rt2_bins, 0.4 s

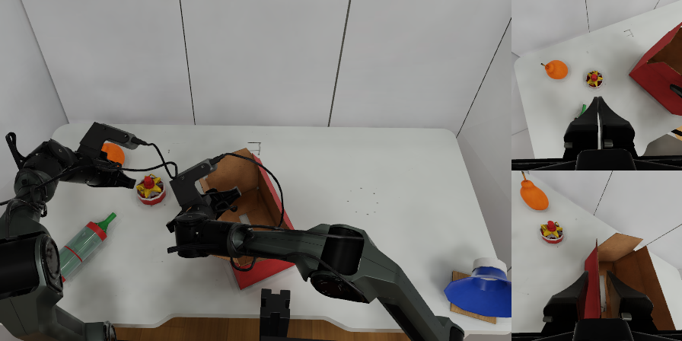R 320 124 162, 76 0 -65, 32 -87 37, 30. L 357 322 203, 53 -22 -82, -39 -92 0, 0. Camera -235 9 980, 62 1 -79, 2 -100 0

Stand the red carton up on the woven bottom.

0 116 126 137 128 128 128 178 128 128 128 128 128 128 255
